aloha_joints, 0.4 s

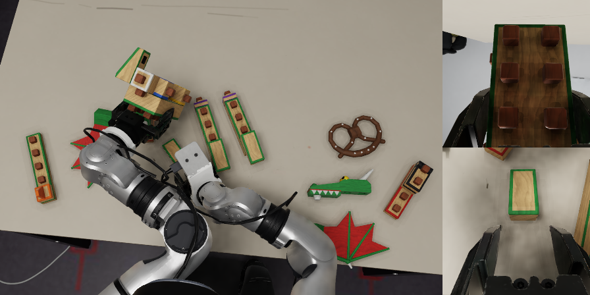R joints -63 -22 55 2 81 44 -37, 320 61 48, 55 44 -71, 62 -78 -1, 45. L joints -108 -23 106 -13 -66 -7 84, 401 122 185, 83 -37 -42, 38 92 -7, 63. Camera 99 -30 919, 30 3 -95, 9 -100 0
[-1.891, -0.403, 1.844, -0.222, -1.159, -0.116, 1.467, 0.78, -1.098, -0.377, 0.954, 0.043, 1.415, 0.767, -0.641, 0.55]

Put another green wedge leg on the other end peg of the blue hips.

[-1.889, -0.398, 1.819, -0.217, -1.165, -0.105, 1.471, 0.27, -1.106, -0.379, 0.956, 0.044, 1.411, 0.764, -0.633, 0.55]
